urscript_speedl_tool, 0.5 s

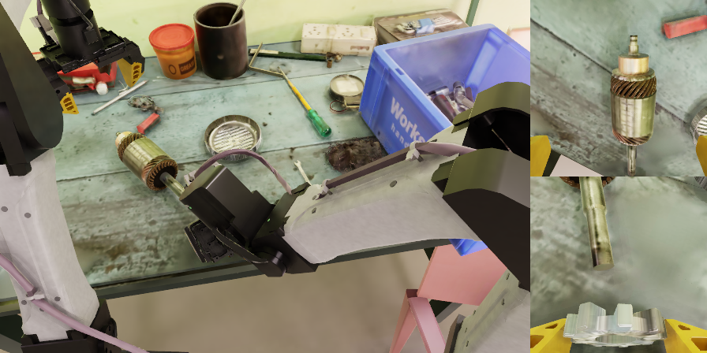R -89 520 311, -40 72 56, 82 1 58, 56. L -277 381 479, -7 100 0, 70 4 71, 94. Camera 561, -2 79 62, 100 2 0

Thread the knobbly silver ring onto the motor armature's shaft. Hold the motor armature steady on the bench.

speedl(in_tool([0.003, -0.005, 0.013, 0.07, 0.23, -0.30]), a=5) # right
rq_move(213) # right
speedl(in_tool([0.024, 0.000, -0.013, -0.01, 0.00, 0.00]), a=5) # left
rq_move(1) # left
